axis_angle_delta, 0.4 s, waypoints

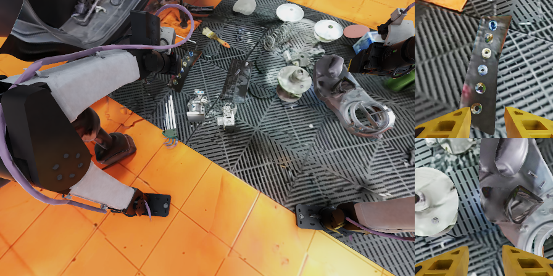R 442 -356 189, 45 -4 -89, -10 -100 0, 27. L 495 242 134, 69 -8 -72, -12 -99 -1, 28. Camera 75 68 565, 30 5 -95, 7 -100 -3

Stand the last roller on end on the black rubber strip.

right position: 0.0 0.0 0.1; rotation: 0.14 -0.34 -0.93 0.4; gripper: 2.7
left position: -1.9 -0.5 1.5; rotation: -0.03 0.87 -0.48 3.5; gripper: 2.7
